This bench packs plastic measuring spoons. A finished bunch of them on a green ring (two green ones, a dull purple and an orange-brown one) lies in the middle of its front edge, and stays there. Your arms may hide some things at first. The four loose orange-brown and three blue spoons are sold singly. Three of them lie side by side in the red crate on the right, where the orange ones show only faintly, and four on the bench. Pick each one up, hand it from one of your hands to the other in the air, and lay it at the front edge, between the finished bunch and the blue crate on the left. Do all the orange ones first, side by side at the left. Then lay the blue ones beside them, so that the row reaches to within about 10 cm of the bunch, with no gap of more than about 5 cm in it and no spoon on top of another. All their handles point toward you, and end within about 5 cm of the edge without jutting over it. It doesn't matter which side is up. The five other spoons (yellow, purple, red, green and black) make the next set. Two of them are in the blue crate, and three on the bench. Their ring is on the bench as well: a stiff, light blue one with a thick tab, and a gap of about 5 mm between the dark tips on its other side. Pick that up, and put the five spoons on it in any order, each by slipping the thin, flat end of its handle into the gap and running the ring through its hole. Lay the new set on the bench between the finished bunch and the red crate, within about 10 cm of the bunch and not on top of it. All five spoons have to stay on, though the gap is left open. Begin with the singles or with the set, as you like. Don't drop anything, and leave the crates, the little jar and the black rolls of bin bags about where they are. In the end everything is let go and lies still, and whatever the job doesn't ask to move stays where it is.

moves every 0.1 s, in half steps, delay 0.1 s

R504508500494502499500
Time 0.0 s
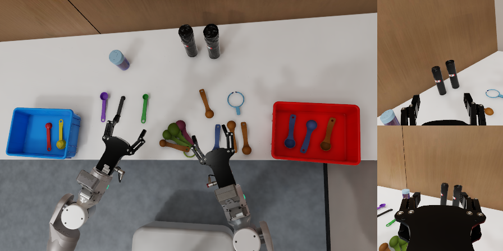C576 R485660274470497595405506470073e523666132 L437657282552497585583523450072e362662156

R506518499490502499500
R514534501478506498492
R520554500465508495492
R526568499455512492484
R534580501447514491488
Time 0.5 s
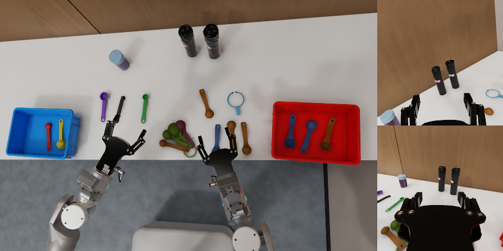C576 R489671274475520595403502475064e523666134 L437657282552497585583523450072e362662156

R534582503443514494483
R535584505441516492488
R531576507447514493485
R527566507453512495490
R525554508461512494489
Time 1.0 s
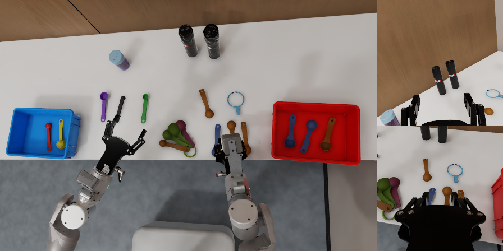C576 R498695273490568573401499487039e519667147 L437657282552497585583523450072e362662156

R517540508470510497493
R509526507480506498495
R507516505488502499500e505490528
R502506504e509494513
R506500503
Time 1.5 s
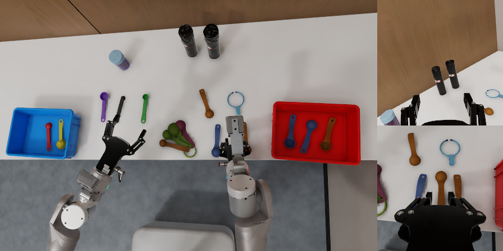C576 R502704274496582557400500493030e515665158 L437657282552497585583523450072e362662156

hold
hold
hold
R499510508 L502504498495502494500
R499520514 L503508494489502487500
R498532516 L509520487475504472494
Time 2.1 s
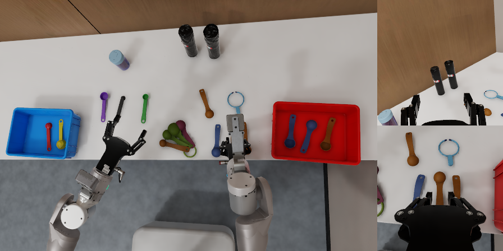C576 R501705275496582557400500493030e516665159 L437658282553497585584519449072e362663155

R498540516500502498500 L514526479466506461494
R499538508 L516530474461508454490
R496530502e516496502 L518532474457508448493
R498518502500500500477e520494500 L516536474457508448491
R506510501500500498477 L516536474457508448494
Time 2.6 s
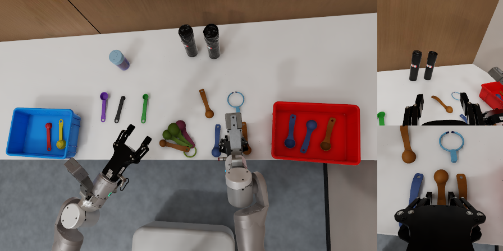C576 R501714277497582557400500494025e517664161 L441664276559503581577467445060e368665150

R500504500500500500481 L516538474455508448491
R500502500500498500486 L518536474455508448494
R500502498500498500486 L516538474455508450491
R500502498500500500486 L516536474455508450493
R498496498 L516536474457508448491
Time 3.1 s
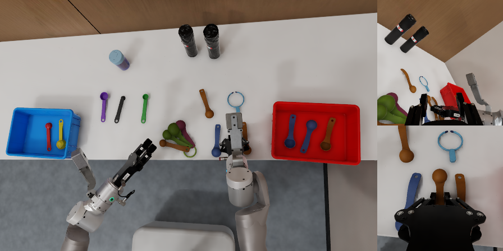C576 R501714278497582557400501494015e519663161 L446673269568505573544417465047e377668144

R496488498500500504490e512496501 L516536474457506448494e509502491
R482468500502502518490e512496501 L512534479462506458493e498500496
R478450504503502526490 L512534479469508469495
R460444504502504544490 L507522487478504476500
R442446502504506560490 L505516491484502485500
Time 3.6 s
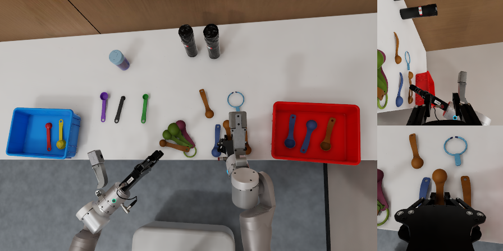C576 R496707277484580557401484495015e519663160 L450680264574500567505400495036e380668142

R438452500505508566490 L502510496493500493500e477498506
R438458500503508568490e490508483 L500504500e469496509
R436462500501508568490e494506482 L502506498
R443468498500508564490
R440466498503508566490
